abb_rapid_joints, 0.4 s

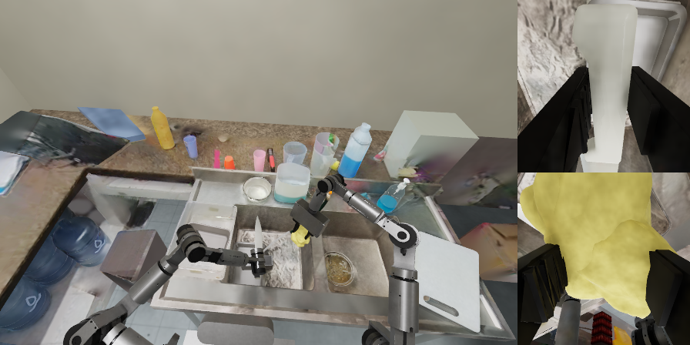R joints 47 60 -37 -57 146 85 82, 435 -204 219, -14 15 -98, -67 -74 -2, 48. L joints -43 105 51 -70 -143 44 96, 373 -24 -45, 14 -1 -99, -9 100 -2, 25. Camera -64 -42 1123, 69 4 -73, 8 -100 2
T_ROB_R: MoveAbsJ [46.8,60.3,-37.1,-57.0,145.6,85.2,81.6], vmax, fine, tool0;
T_ROB_R: g_MoveTo 48.1;
T_ROB_L: MoveAbsJ [-43.4,104.7,50.8,-69.8,-142.7,44.0,96.2], vmax, fine, tool0;
T_ROB_L: g_MoveTo 24.6;

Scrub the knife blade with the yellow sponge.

T_ROB_R: MoveAbsJ [49.1,57.7,-37.1,-58.8,146.0,86.0,81.8], vmax, fine, tool0;
T_ROB_R: g_MoveTo 6.6;
T_ROB_L: MoveAbsJ [-27.6,108.5,56.5,-57.7,-140.9,39.4,92.4], vmax, fine, tool0;
T_ROB_L: g_MoveTo 0.0;
